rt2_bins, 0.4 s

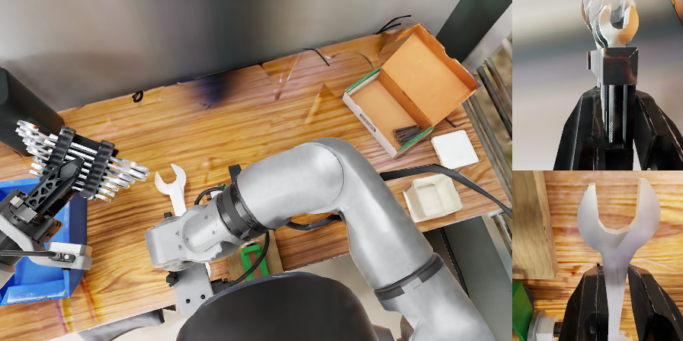R 201 91 44, 12 3 -99, -1 100 3, 17. L 304 181 211, 60 -80 -3, 12 13 -98, 19. Camera 87 15 698, 30 -8 -95, -27 -96 0

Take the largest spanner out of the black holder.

0 128 128 122 128 128 128 255 128 128 128 128 128 128 255
